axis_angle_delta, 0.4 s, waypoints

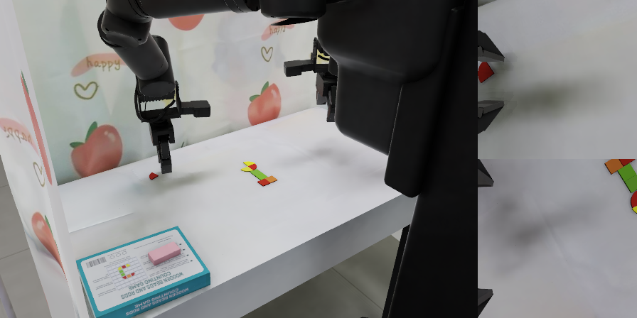R 334 -233 112, 0 1 -100, 86 -51 0, 106. L 477 206 43, 1 -1 -100, -94 33 -1, 47. Camera -466 644 674, 69 -50 -52, -59 -81 0

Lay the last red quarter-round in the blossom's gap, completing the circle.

right position: 0.0 0.0 0.0; rotation: 0.01 0.64 0.77 0.1; gripper: 10.6
left position: 3.1 3.6 -1.8; rotation: 0.06 0.03 -1.00 9.4; gripper: 4.8
